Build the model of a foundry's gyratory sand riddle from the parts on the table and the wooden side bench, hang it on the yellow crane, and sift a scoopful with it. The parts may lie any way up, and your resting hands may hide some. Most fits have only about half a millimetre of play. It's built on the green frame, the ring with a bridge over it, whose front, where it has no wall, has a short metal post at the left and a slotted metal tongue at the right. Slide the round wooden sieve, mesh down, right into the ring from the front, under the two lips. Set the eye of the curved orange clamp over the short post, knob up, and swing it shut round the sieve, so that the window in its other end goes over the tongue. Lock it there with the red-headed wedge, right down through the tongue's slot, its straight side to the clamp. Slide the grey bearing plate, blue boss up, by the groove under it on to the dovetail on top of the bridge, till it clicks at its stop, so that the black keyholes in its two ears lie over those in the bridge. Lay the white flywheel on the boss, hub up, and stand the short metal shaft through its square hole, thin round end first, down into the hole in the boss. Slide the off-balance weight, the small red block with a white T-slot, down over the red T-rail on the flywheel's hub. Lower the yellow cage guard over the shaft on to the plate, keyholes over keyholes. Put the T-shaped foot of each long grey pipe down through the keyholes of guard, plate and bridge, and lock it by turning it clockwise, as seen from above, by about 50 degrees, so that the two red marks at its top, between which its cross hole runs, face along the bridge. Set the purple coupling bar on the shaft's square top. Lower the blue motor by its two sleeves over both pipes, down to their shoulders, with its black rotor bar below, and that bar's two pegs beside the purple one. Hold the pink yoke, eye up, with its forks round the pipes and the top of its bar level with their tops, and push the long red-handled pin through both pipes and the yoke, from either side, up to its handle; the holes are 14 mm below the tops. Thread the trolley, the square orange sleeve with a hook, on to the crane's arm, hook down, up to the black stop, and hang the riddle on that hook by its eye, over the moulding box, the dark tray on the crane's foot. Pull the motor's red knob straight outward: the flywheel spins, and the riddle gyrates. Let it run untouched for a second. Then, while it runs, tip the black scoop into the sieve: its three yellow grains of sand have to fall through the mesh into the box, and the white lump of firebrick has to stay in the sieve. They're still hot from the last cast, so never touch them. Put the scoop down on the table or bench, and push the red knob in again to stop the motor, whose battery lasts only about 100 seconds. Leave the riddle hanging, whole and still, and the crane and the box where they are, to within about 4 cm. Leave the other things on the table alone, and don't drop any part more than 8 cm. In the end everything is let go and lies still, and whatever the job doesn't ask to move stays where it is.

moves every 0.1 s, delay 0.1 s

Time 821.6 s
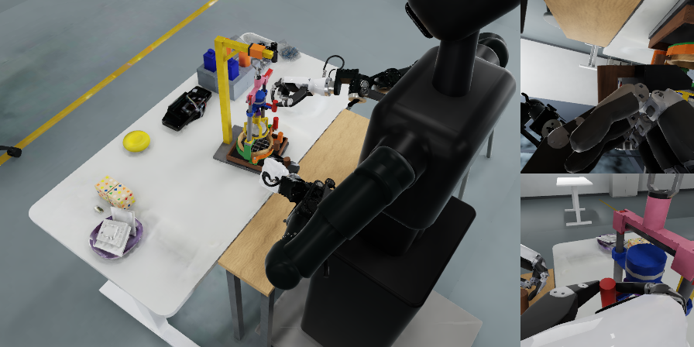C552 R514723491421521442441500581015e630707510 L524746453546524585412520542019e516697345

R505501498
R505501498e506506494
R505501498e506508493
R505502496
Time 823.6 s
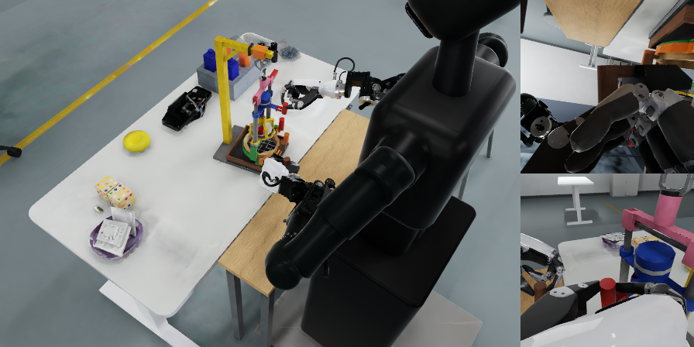C552 R521723489421521442441499581014e638711506 L524746453546524585412520542019e516697345

R501502498
R501502499
R501502499
hold
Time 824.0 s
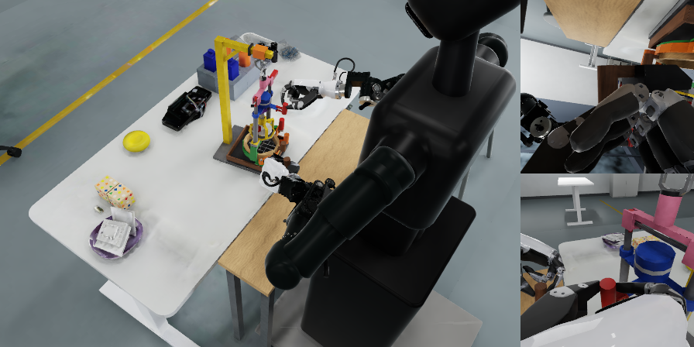C552 R521723488421521442441500581014e638712506 L524746453546524585412520542019e516697345

R500500500
hold
R500499500
hold
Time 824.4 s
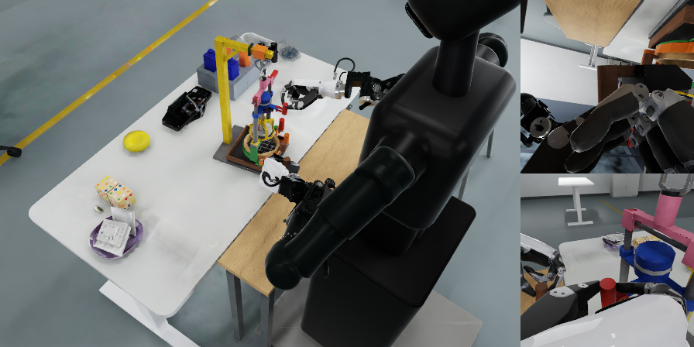C552 R521723488421521442441500581014e638712506 L524746453546524585412520542019e516697345

hold
hold
hold
R497500502
